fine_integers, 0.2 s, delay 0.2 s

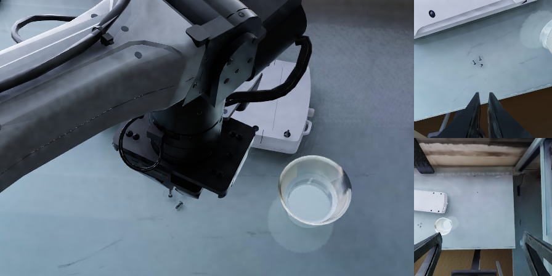R 283 -275 308, 48 0 -88, 0 -100 0, 98. L 243 22 87, -6 3 -100, -37 -93 -1, 13. Camera 1 -1 719, 41 0 -91, 7 -100 3
28300,-27484,30792,-30413,9,-7778,9806,24279,2197,8725,-30677,5874,947,1292

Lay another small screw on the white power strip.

28294,-27478,30794,-30411,8,-7776,9820,24834,2988,5901,-31130,4277,238,1226
